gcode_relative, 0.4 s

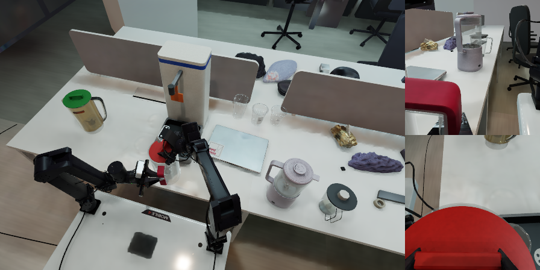R 260 7 255, 7 84 -54, 100 -8 0, 66. L 161 -11 174, 25 -97 6, -97 -25 -3, 12. Camera -210 -290 1056, 58 15 -80, 27 -96 1

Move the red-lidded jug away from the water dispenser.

T1 G91 G1 X0.9 Y8.2 Z-6.1 A2.6 B-0.3 C0.0 S24.7
T2 G91 G1 X-0.5 Y-0.1 Z-0.3 A0.0 B0.2 C-0.1 S0.0
